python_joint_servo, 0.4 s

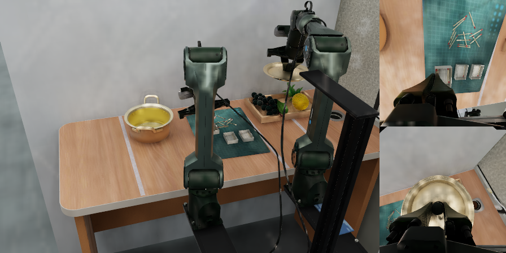R joints -18 95 -84 -2 56 2, 399 -280 194, 45 -14 -88, -31 -95 0, 22. L joints -16 99 -63 -8 57 -12, 301 48 61, 1 -12 -99, 2 -99 12, 2. Camera -690 379 734, 81 -23 -54, -27 -96 0
right.servo_j([-0.308, 1.665, -1.464, -0.040, 0.984, 0.031])
right.gripper.move(0.022)
left.servo_j([-0.283, 1.736, -1.093, -0.147, 0.989, -0.212])
left.gripper.move(0.002)

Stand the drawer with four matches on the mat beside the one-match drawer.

right.gripper.move(0.011)
left.servo_j([-0.303, 1.779, -1.054, -0.170, 0.919, -0.158])
left.gripper.move(0.000)
